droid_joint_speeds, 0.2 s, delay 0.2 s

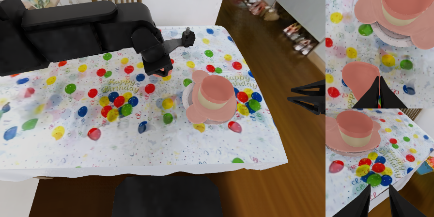R joints 10 57 -15 -96 -39 60 22, 465 -367 123, 56 61 -56, 82 -51 26, 29. L joints 74 -29 -86 102 71 -5 -70, 531 19 144, 14 -31 -94, -98 -21 -7, 2. Torso joints 100. Base. Camera 215 25 473, 50 0 -86, 0 -100 0

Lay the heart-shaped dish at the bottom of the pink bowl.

[0.00, 0.00, 0.00, 0.00, 0.00, 0.00, 0.00, 0.70, 0.00, 0.67, 0.00, -0.27, 0.07, 0.21, -0.11, 1.00, 0.000, 0.000, 0.000, 0.00]
